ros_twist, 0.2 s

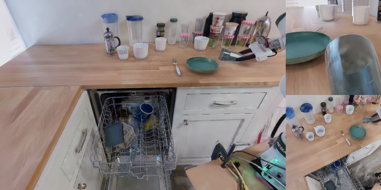R 569 -299 31, 50 74 -45, 83 -56 -1, 62. Camera -136 579 470, 76 -26 -60, -34 -94 -2

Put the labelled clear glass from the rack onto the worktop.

twist: {linear: {x: 0.003, y: 0.003, z: -0.001}, angular: {x: -0.06, y: -0.01, z: 0.00}}
gripper: {position: 0.083}
